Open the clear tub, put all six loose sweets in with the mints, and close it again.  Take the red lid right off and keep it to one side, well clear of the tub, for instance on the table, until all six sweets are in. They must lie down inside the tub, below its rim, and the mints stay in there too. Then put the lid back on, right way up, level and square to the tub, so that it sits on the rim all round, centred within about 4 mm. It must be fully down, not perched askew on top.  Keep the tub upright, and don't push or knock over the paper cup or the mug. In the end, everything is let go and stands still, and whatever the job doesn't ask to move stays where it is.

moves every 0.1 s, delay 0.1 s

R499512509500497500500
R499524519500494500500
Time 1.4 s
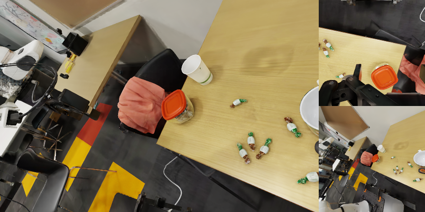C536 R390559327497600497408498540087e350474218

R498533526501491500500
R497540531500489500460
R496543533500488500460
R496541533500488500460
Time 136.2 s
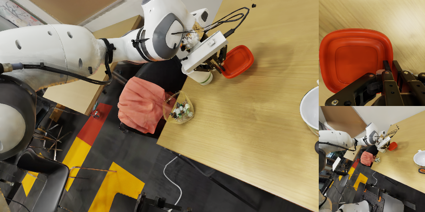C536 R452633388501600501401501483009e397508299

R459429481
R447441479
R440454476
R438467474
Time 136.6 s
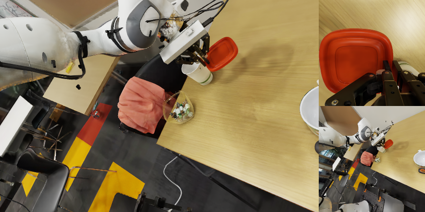C536 R445618388501600500401501484009e392498295

R453478475
R455485476
R455489478501501500490
R449492478
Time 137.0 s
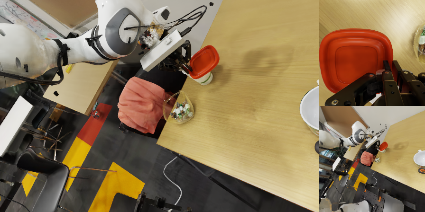C536 R431615384500600499401499484009e386491291

R458491481
R456492481
R456493481
R452496480
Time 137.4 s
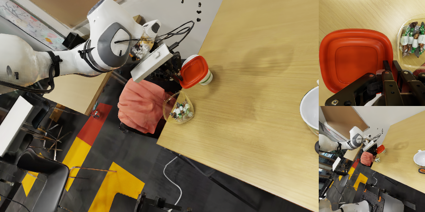C536 R420616382499600499401499485009e382488289

R461494482
R460495481501500499490
R459496481
R455498480
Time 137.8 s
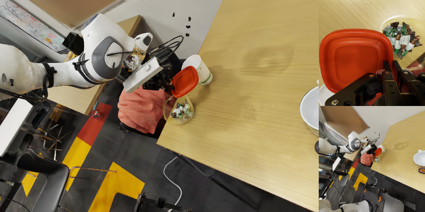C536 R408619380498600499401498486009e379486288

R464495482
R464496482
R467495483
R468495483
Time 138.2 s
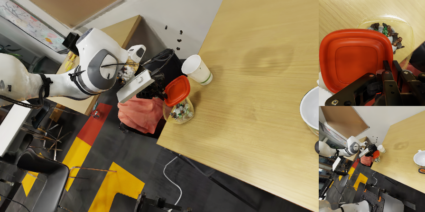C536 R397622378498600499401498486009e376485288

R470495484501500498490
R474493485
R482491486
R489493488
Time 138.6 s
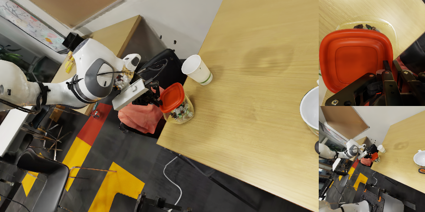C536 R389625377498600498401498487009e373485288

R495494489502499498490
R497496490502499498490
R498497491
R498498491
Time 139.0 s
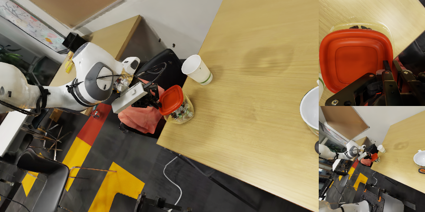C536 R388626376498600499401498488009e373485288

R498500492
R499501493
R499499494
R499497494
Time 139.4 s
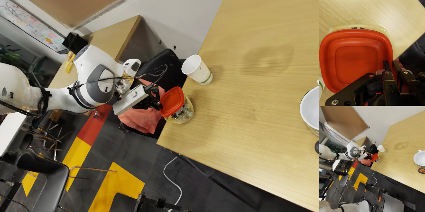C536 R387628375498600499401498488009e373485288

R499495495
R500493495
R500493495
R500493495
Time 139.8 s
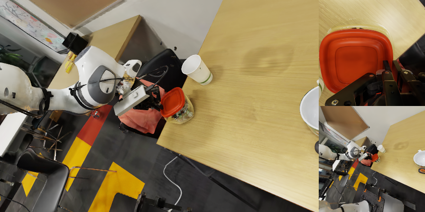C536 R387629375498600499401498487009e373486289

R499493494
R499493494
R499493495
R499494497
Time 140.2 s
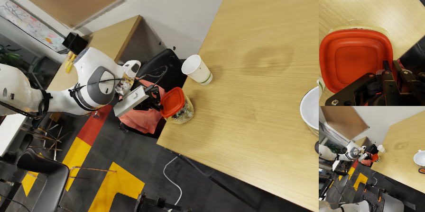C536 R387628375500600500401499487009e373485288

R499496498
hold
hold
R499502501
